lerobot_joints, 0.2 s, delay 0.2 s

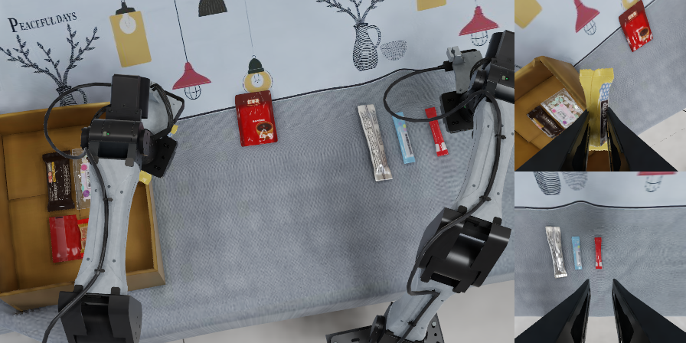R joints -30 114 107 -75 -5 -30, 363 -424 148, 17 0 -99, 0 -100 0, 32. L joints -15 111 109 -76 5 21, 395 112 175, 18 -13 -97, -58 -81 0, 23. Camera 32 3 1419, 23 -4 -97, -19 -98 0
{"right_j1.pos": -30.4, "right_j2.pos": 113.8, "right_j3.pos": 106.9, "right_j4.pos": -74.9, "right_j5.pos": -4.7, "right_j6.pos": -29.7, "right_grip.pos": 33, "left_j1.pos": -14.9, "left_j2.pos": 111.3, "left_j3.pos": 109.2, "left_j4.pos": -76.0, "left_j5.pos": 4.9, "left_j6.pos": 20.5, "left_grip.pos": 23}

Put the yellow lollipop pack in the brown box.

{"right_j1.pos": -30.4, "right_j2.pos": 113.8, "right_j3.pos": 106.9, "right_j4.pos": -74.9, "right_j5.pos": -4.7, "right_j6.pos": -29.7, "right_grip.pos": 33, "left_j1.pos": -6.6, "left_j2.pos": 108.0, "left_j3.pos": 104.1, "left_j4.pos": -72.0, "left_j5.pos": 2.6, "left_j6.pos": 11.8, "left_grip.pos": 20}
